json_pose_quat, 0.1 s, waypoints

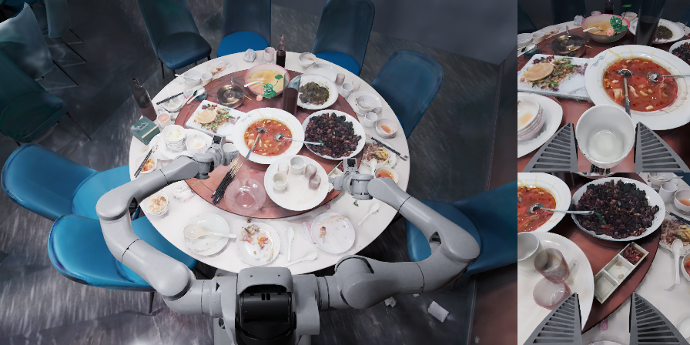R 542 -350 243, 57 -2 -82, -4 -100 0, 67. L 697 138 270, 70 -21 -69, -29 -96 0, 79. Camera -164 17 1430, 54 -1 -84, -3 -100 0
{"right": {"position": [0.542, -0.350, 0.243], "rotation": [0.006, 0.955, -0.017, 0.297], "gripper": 0.067}, "left": {"position": [0.697, 0.138, 0.270], "rotation": [0.058, 0.908, -0.136, 0.391], "gripper": 0.079}}

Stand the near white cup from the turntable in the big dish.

{"right": {"position": [0.562, -0.437, 0.276], "rotation": [0.032, 0.941, -0.093, 0.325]}, "left": {"position": [0.673, 0.054, 0.298], "rotation": [0.088, 0.896, -0.213, 0.379], "gripper": 0.073}}
